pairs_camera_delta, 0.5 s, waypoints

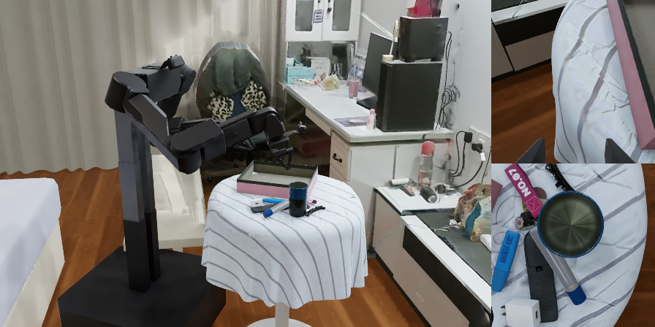R 136 -7 1704, 33 88 35, 13 33 -94, 100. L 27 -75 2225, 82 56 -9, -32 32 -89, 35. Camera 788, 0 -94 -34

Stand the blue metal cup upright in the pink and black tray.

R: position x=+22 y=-14 z=+2 rotation rx=+0.1 ry=-2.8 rz=+2.5 grip=-1 | L: position x=-10 y=-1 z=+13 rotation rx=+0.4 ry=+0.2 rz=+0.6 grip=-1
